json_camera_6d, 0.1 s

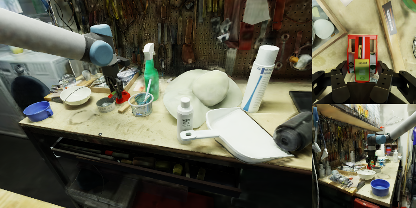R -192 -50 820, 8 83 55, 66 37 -66, 56. Camera 443, -7 -83 -55
{"arm": {"position": [-0.192, -0.050, 0.820], "rotation": [0.750, -0.412, 0.517, 0.657, 0.372, -0.656], "gripper": 0.056}}

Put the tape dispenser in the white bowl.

{"arm": {"position": [-0.193, -0.051, 0.819], "rotation": [0.748, -0.414, 0.519, 0.659, 0.371, -0.654], "gripper": 0.016}}
